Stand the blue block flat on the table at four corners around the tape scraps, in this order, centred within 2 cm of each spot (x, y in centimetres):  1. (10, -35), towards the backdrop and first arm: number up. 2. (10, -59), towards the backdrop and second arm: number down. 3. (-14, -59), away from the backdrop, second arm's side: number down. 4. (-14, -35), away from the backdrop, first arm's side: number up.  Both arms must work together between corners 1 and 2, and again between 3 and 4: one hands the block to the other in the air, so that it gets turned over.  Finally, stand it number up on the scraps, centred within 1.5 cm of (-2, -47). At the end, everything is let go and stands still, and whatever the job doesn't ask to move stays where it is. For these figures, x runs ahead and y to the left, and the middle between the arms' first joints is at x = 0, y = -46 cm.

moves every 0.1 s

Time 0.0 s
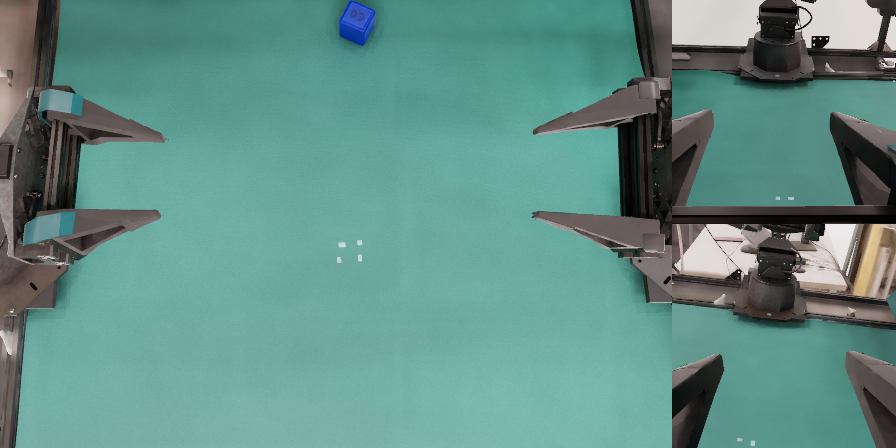C577 R543623284400503500500484599062 L460622285600502502502498400063

L503503505499498502500
L507507510498496505500
L516515525495491511500
L523517535493487514500
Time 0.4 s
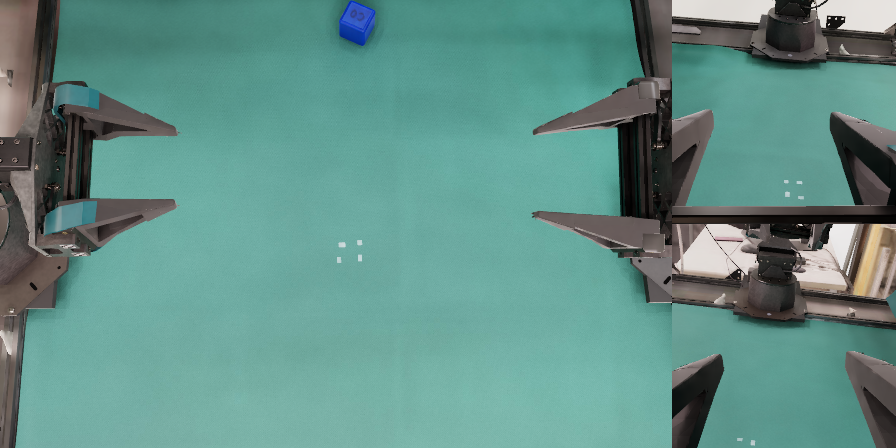C577 R543623284400503500500484599062 L463627290599512508509494401063

L530522547490484518500
L534526553488482520500
L535529557487481521500
L535529557487482520500
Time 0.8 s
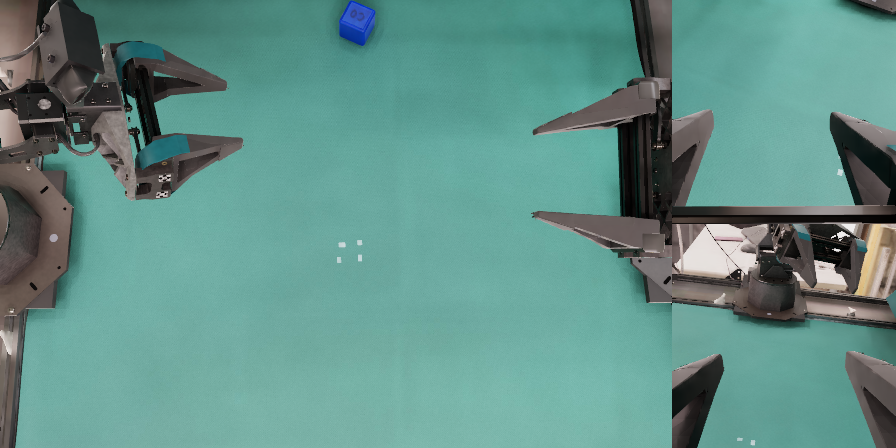C577 R543623284400503500500484599062 L474640308588540525533484407063

L535529556487482520500
L535530556487482519500
L535530555490482519500
L534530556491482519500
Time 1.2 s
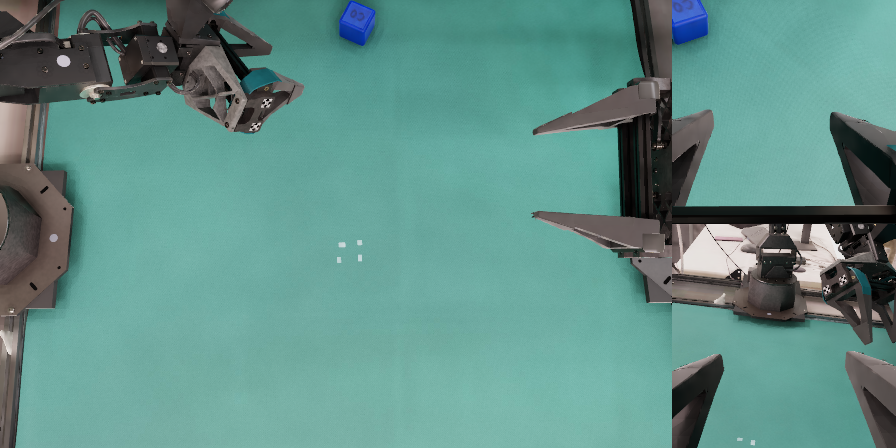C577 R543623284400503500500484599062 L485653327568566533559479422063

L534531555492481519500
L533531555493480518500
L531531553495480517500
L528531551496480517500
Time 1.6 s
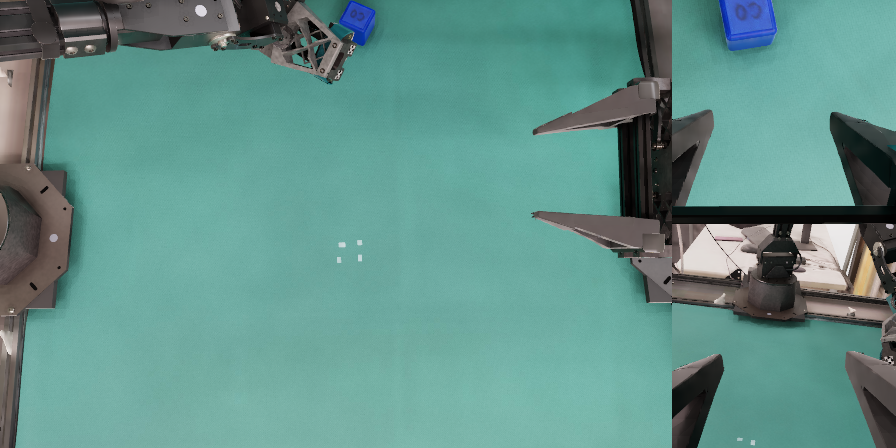C577 R543623284400503500500484599062 L495669345540583538580488442063

L523526542498482514500
L518521534500484510500
L513510524501489506500
L510503517502493503500
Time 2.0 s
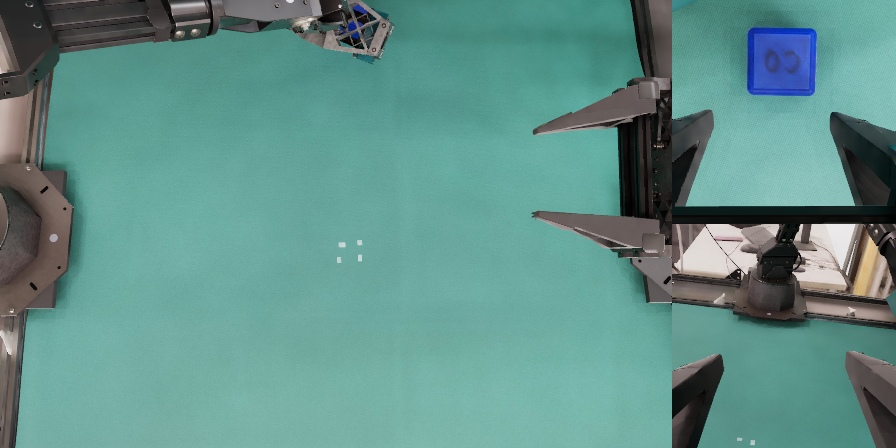C577 R543623284400503501500484599062 L500682355520589540590499457063

L506492511503497500500
L504486508503499499500
L504482506503500498500
L504483505502500497500
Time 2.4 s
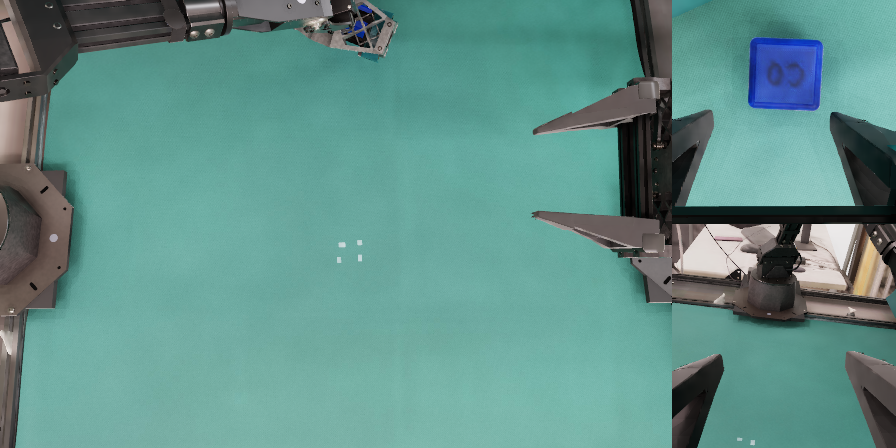C577 R543623284400503501500484599062 L501683356517590541591502459063

L504482504502500497500
L504483504502500497500
L503484503502500497500
L503486503502500497500
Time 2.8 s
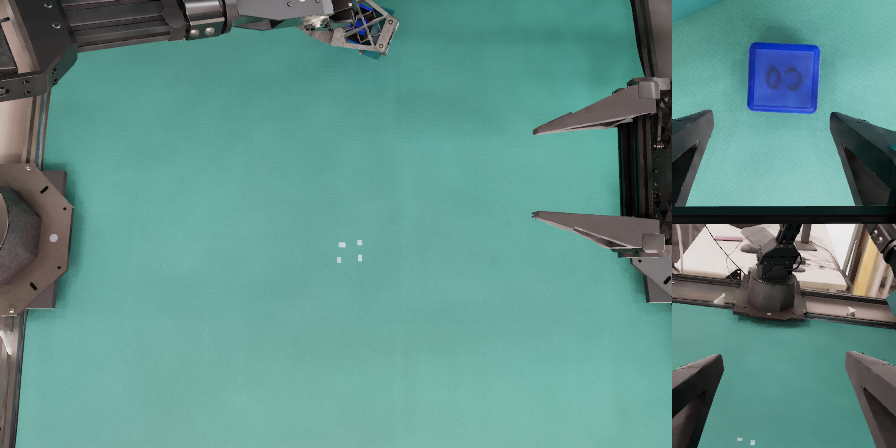C577 R543623284400503501500484599062 L501682357518589542591501459063

L502487502
L501492501
L501496501
hold
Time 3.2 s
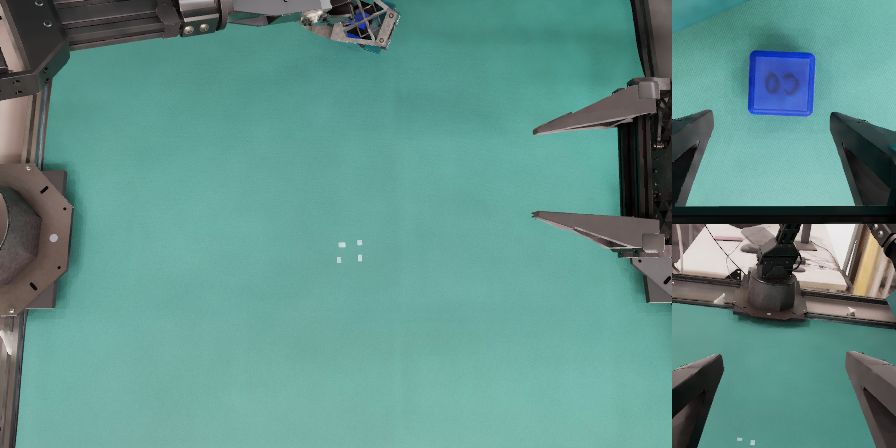C577 R543623284400503501500484599062 L501679357519588543591500459063

hold
hold
L502504500500501500500
L503509500
L506518504500502501500
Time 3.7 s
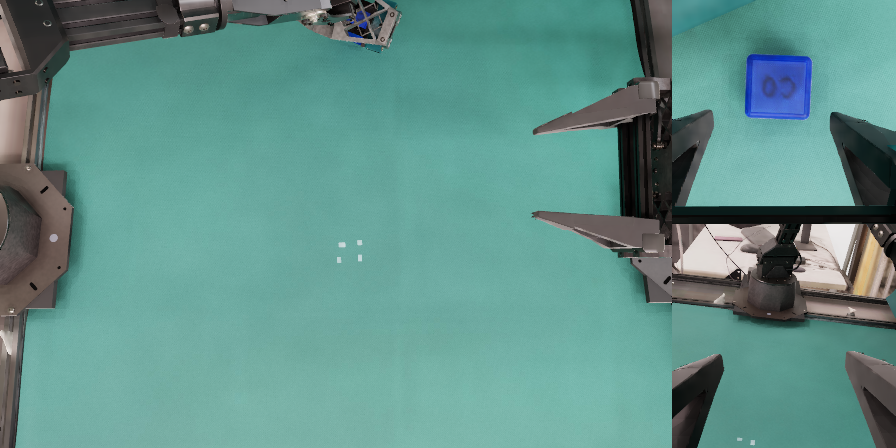C577 R543623284400503501500484599062 L503679358521588543591499459063

L506530508500503501500
L504535509
L503534509
L501527507499500503500
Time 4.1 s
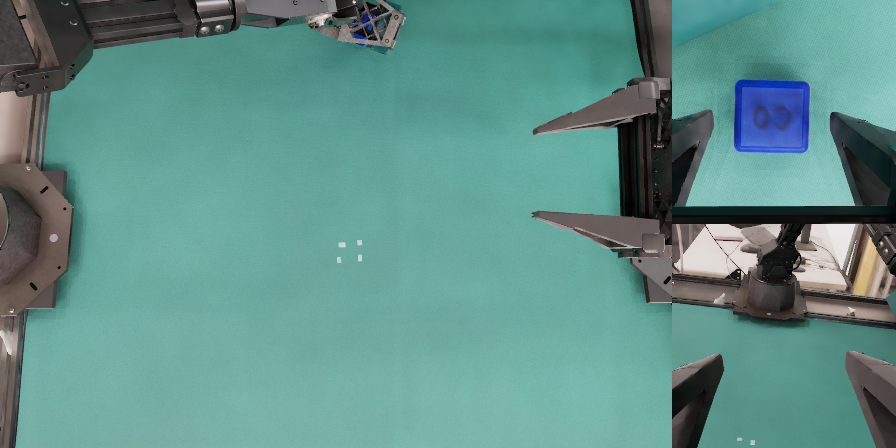C577 R543623284400503501500484599062 L505686361522587543591498458063

L501521504499500503500
L500516501
L498514499
L497514498499500503500
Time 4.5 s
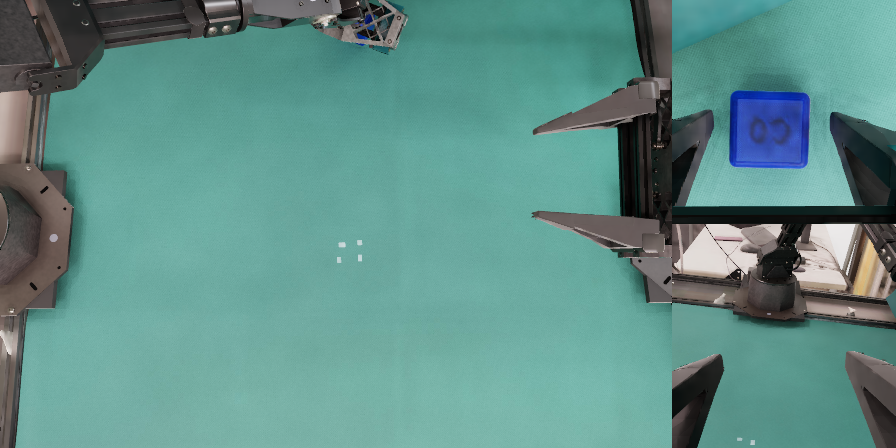C577 R543623284400503501500484599062 L505688362522587543591499458063

L497513498
L497513498
L497513499
L498509498
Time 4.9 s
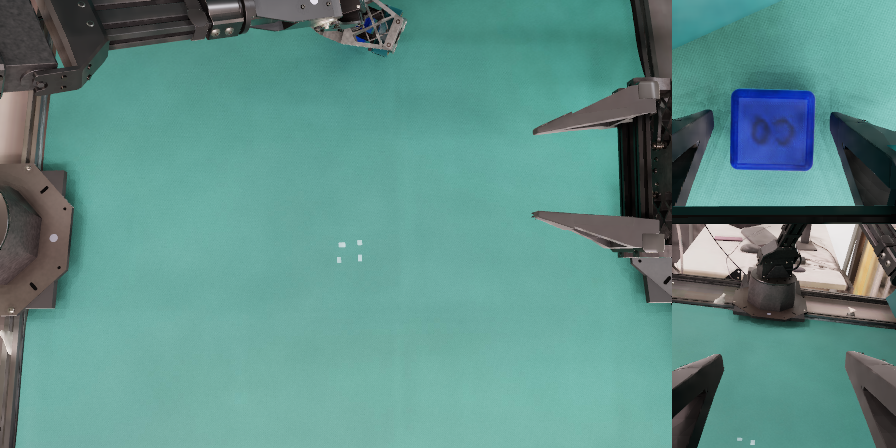C577 R543623284400503501500484599062 L505690362520588543591500458063

L499505499
L500503499
hold
hold
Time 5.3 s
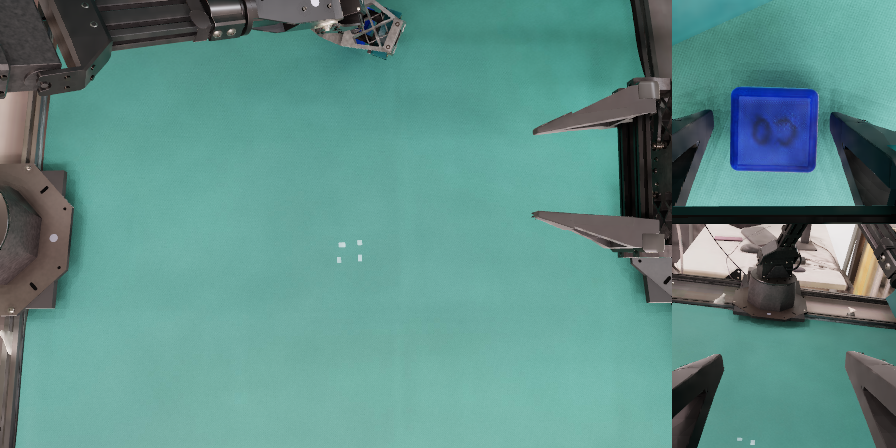C577 R543623284400503501500484599062 L505691362519588543591500458063

hold
hold
L500499500500500500462
L500500499500501500462
L500501500500500500476
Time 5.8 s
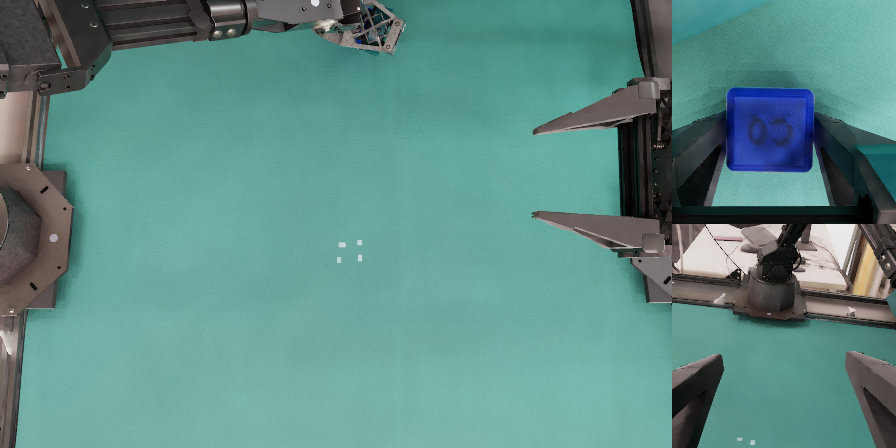C577 R543623284400503501500484599062 L505691362519588543591500458040

L500500500500500499486
L500499500500500500486
L500500500500501500486
L499494500
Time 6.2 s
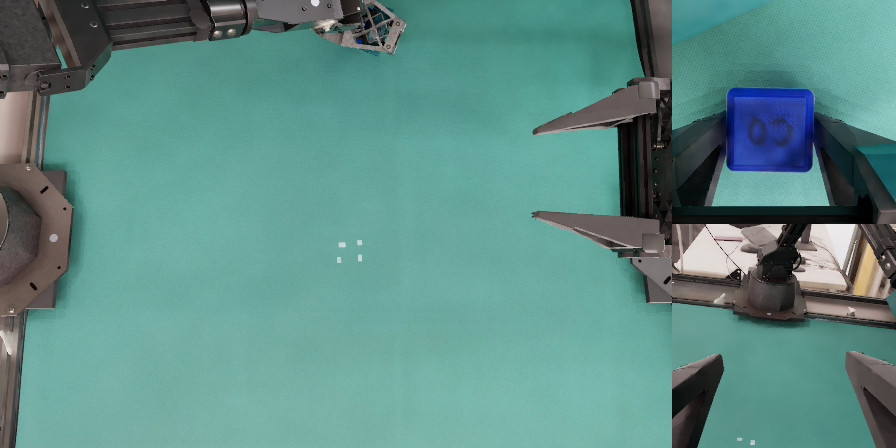C577 R543623284400503501500484599062 L505691362520588543590500457040

L500488499500500500490
L495476492500502500490
L490465484500505500490
L480465464499515500490
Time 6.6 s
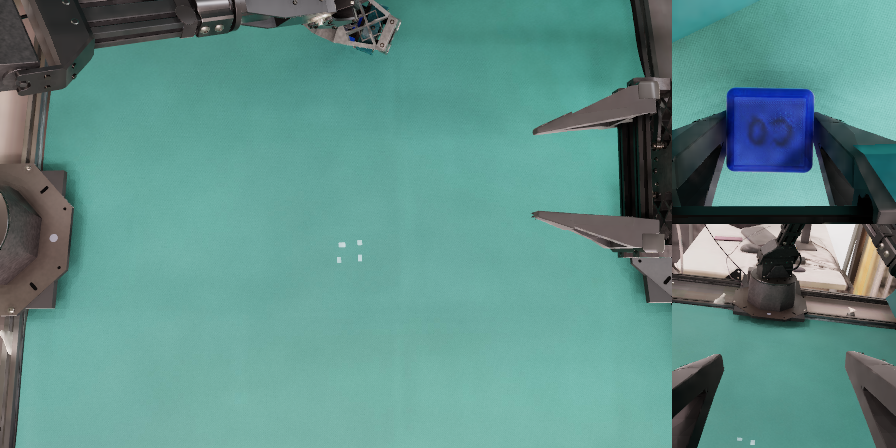C577 R543623284400503501500484599062 L501685359520589541588502453040

L471473448498523500490
L466483436497529499490
L463490432497531499490
L462496432498530498490
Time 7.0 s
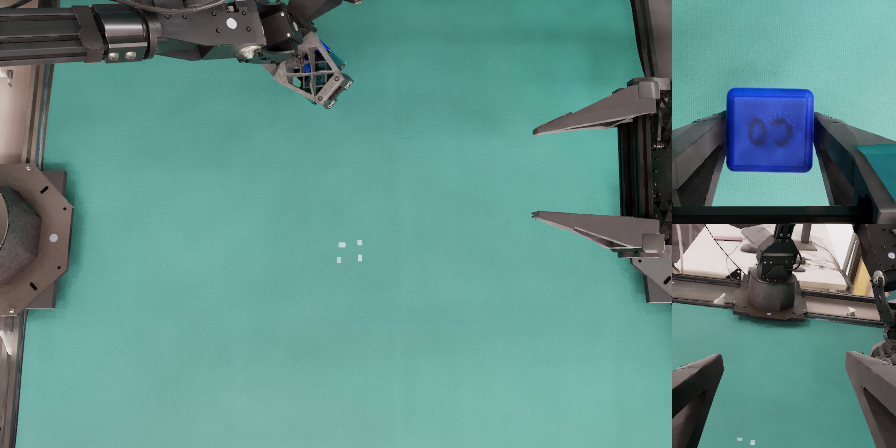C577 R543623284400503501500484599062 L490680338532590529566501425040

L461500433500530497490
L464505438500526497490
L466508443501523497490
L472515453500518498490
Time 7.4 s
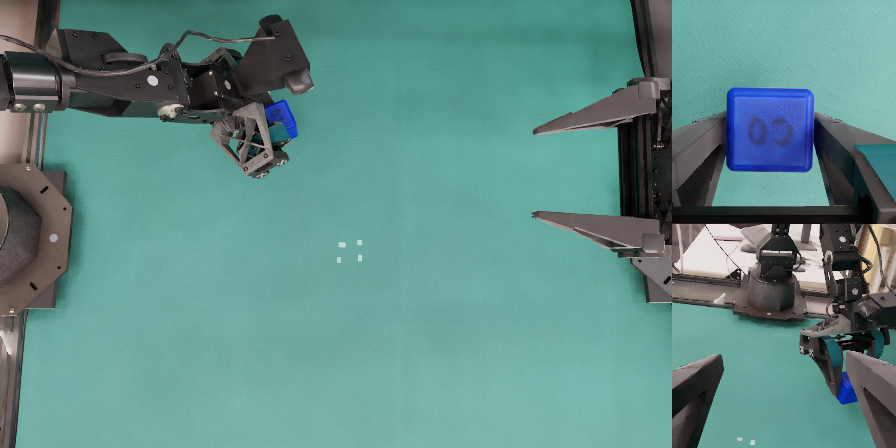C577 R543623284400503501500484599062 L479681318543589519539501408040

L476520461500514499490
L484525475500508500490
L490526485499504500490
L494524492
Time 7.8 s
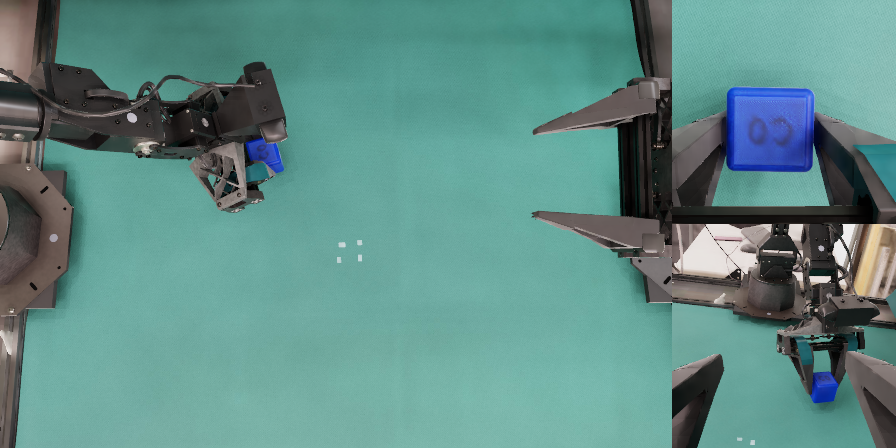C577 R543623284400503501500484599062 L475687311546587515529501404040

L495521496
L495516496
L495511497
L494509497
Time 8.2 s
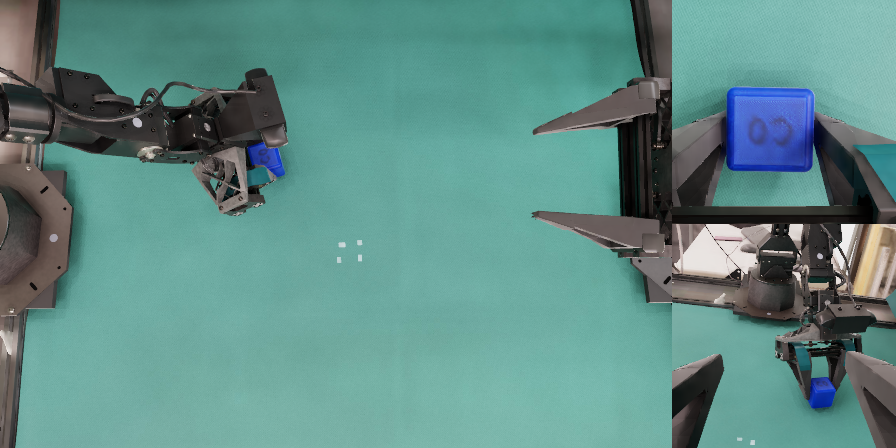C577 R543623284400503501500484599062 L475690310547587514529500404040

L494509497
L495508497
L495508497
L496506497500500502523
L497504498500500501523
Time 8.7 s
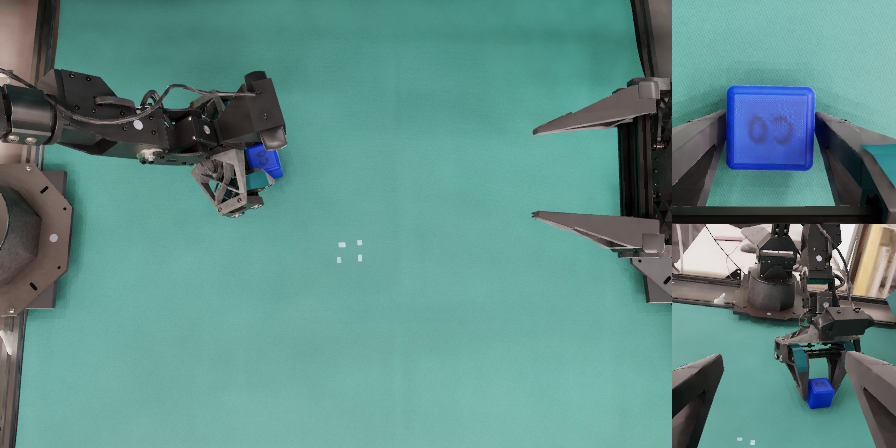C577 R543623284400503501500484599062 L474691310545588514529500404052

L498503499500500501517
hold
hold
hold
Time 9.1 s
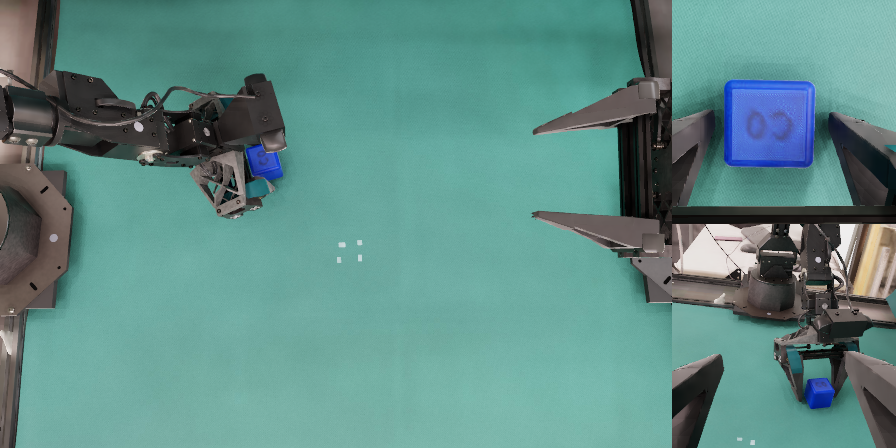C577 R543623284400503501500484599062 L473692310545588514529501404061

hold
L500500500499500504500
L500500500498500507500
L501499501496500517500
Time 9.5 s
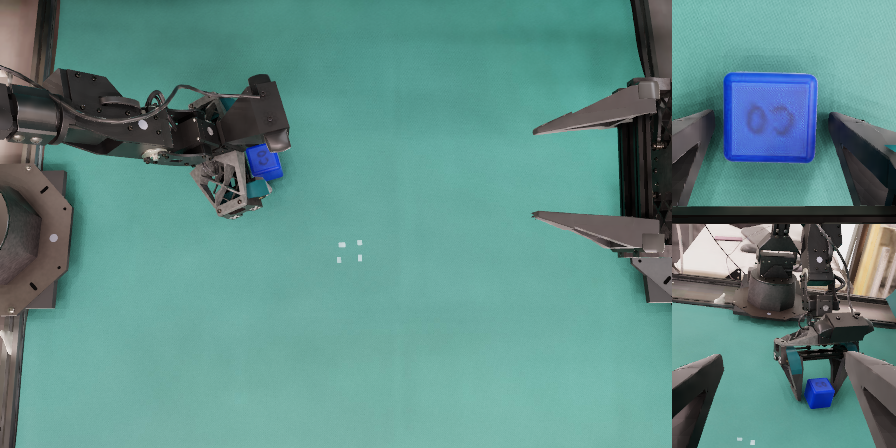C577 R543623284400503501500484599062 L472693310538592512530501404061

L502497503494500524500
L502496503492500527500
L502496502492500525500
L501496502494500519500
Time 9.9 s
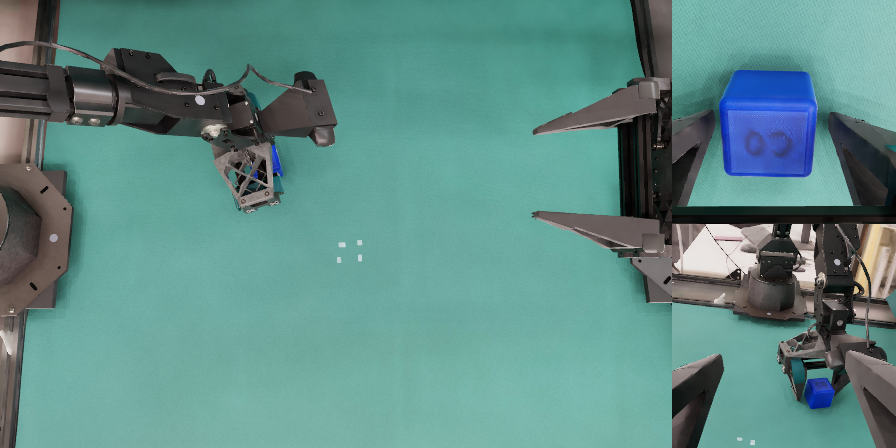C577 R543623284400503501500484599062 L472693309508600504529501404061

L502496504496500512500
L503496504498500506500
L503496504
L503496504
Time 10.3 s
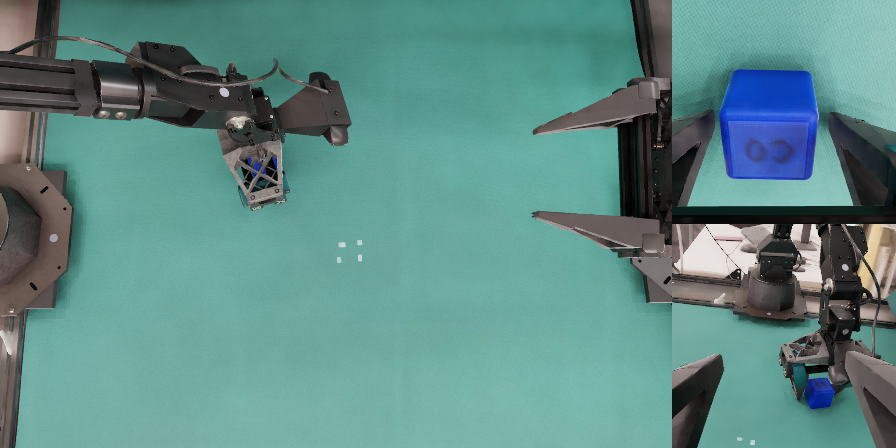C577 R543623284400503501500484599062 L471693309499600501529501404061

L504495504
L504495504
L503496503
L502497502
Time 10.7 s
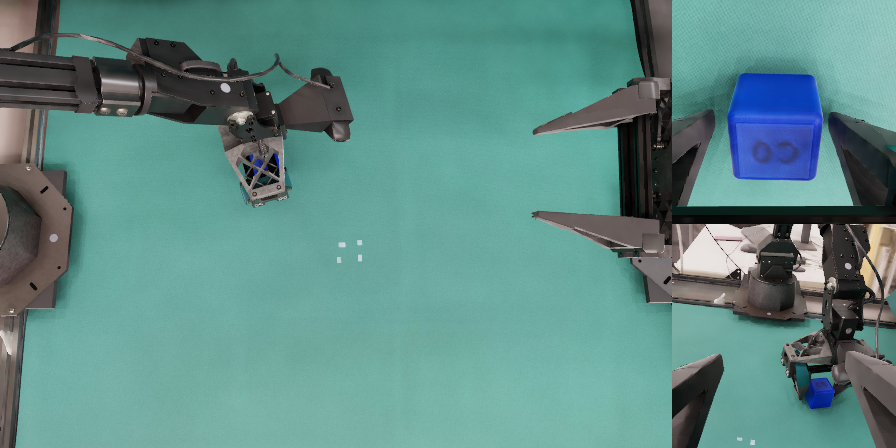C577 R543623284400503501500484599062 L472692310499600501529501404061

hold
hold
hold
L500499501500500499463
L501499500500500499463
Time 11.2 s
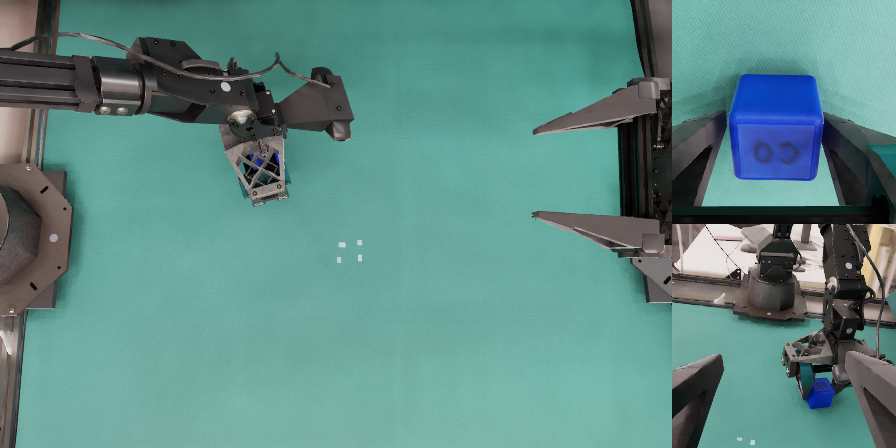C577 R543623284400503501500484599062 L472692310499600501529501404044

L500499500500500499476
L500499499500500500485
L499499500500500500485
L499499499500500500485
R499502500498500500500 L500492499500501498490
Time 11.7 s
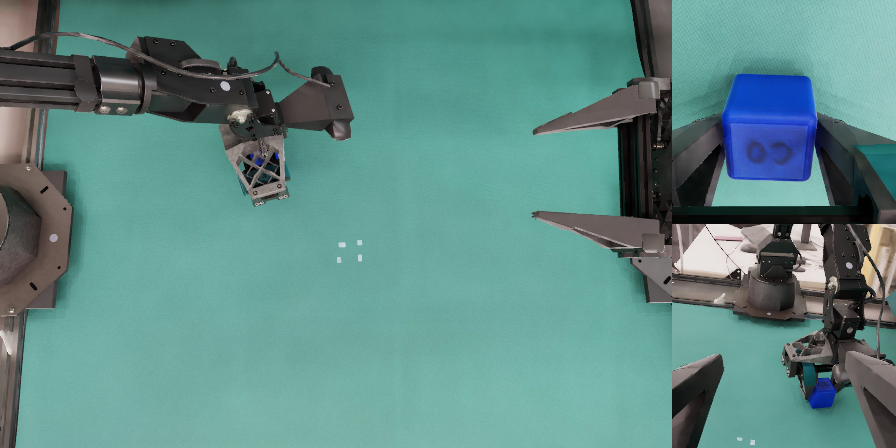C577 R543623284400503501500484599062 L472691310500600501529500404040

R497505500497500500500 L501485498501502497490
R493511500492500500500 L504474493504509488490
R490516501489501500500 L508466488507515480490
R486523501484501501500 L513465483510521472490
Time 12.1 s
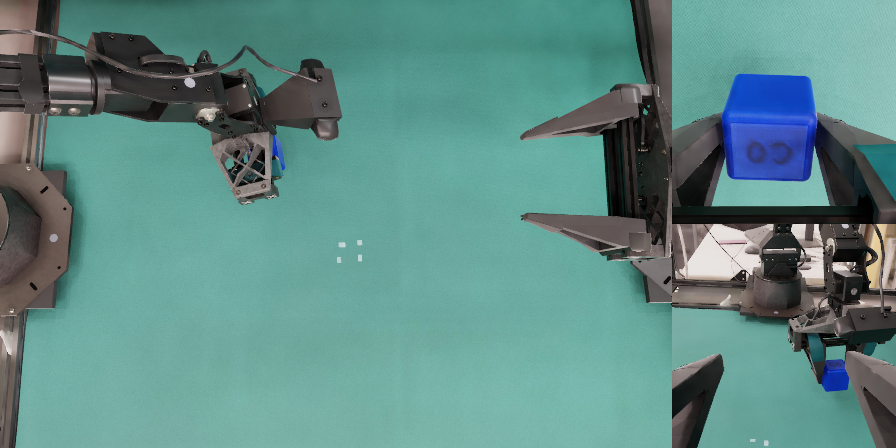C577 R541627285400503501501494600062 L475682309518598505518502402040

R484528501480501501500 L516468480512524469490
R480532500477500501500 L518472478514524467490
R478535500475500501500 L519475478515522466490
R476536500474501501500 L520477477516521465490
